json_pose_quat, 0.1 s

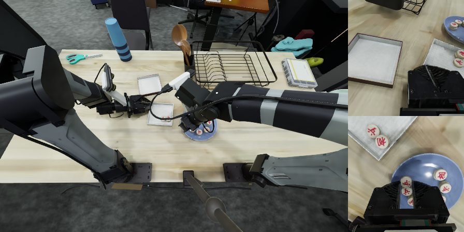R 200 -5 40, 15 15 -98, 67 -75 -1, 23. L 308 178 31, 31 -90 -30, -92 -36 12, 0. Camera 21 65 525, 40 -1 -92, 0 -100 2
{"right": {"position": [0.200, -0.005, 0.040], "rotation": [0.045, -0.929, -0.354, -0.098], "gripper": 0.023}, "left": {"position": [0.308, 0.178, 0.031], "rotation": [0.372, 0.687, -0.425, 0.458], "gripper": 0.000}}

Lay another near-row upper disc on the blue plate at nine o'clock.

{"right": {"position": [0.208, -0.010, 0.045], "rotation": [0.039, -0.932, -0.343, -0.110], "gripper": 0.016}, "left": {"position": [0.303, 0.179, 0.025], "rotation": [0.372, 0.695, -0.424, 0.446]}}
